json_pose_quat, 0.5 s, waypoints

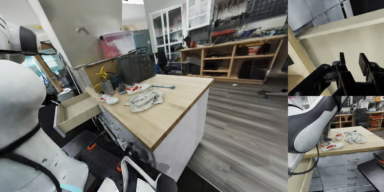R 686 -243 115, -3 -42 -91, 63 69 -35, 30. Camera -361 -53 379, 52 -72 -47, -85 -47 -22
{"arm": {"position": [0.686, -0.243, 0.115], "rotation": [0.059, 0.330, 0.918, -0.210], "gripper": 0.030}}

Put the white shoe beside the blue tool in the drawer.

{"arm": {"position": [0.535, -0.355, 0.222], "rotation": [0.043, 0.604, 0.786, -0.120], "gripper": 0.031}}
